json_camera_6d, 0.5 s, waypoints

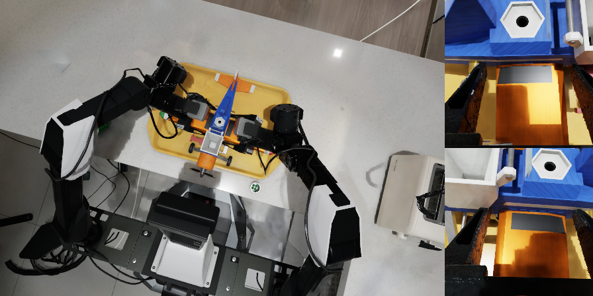R 23 -52 740, -81 -24 54, 31 -95 5, 73. L -41 -78 737, 72 30 63, -35 94 -5, 72. Camera 810, -1 -9 -100
{"right": {"position": [0.023, -0.052, 0.740], "rotation": [-0.502, -0.203, -0.840, 0.308, -0.950, 0.046], "gripper": 0.073}, "left": {"position": [-0.041, -0.078, 0.737], "rotation": [0.603, 0.185, -0.776, -0.345, 0.937, -0.045], "gripper": 0.072}}

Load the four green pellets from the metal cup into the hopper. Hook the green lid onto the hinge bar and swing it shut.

{"right": {"position": [0.061, -0.042, 0.713], "rotation": [-0.502, -0.206, -0.840, 0.312, -0.949, 0.045], "gripper": 0.073}, "left": {"position": [-0.076, -0.091, 0.708], "rotation": [0.612, 0.179, -0.771, -0.344, 0.937, -0.056], "gripper": 0.073}}
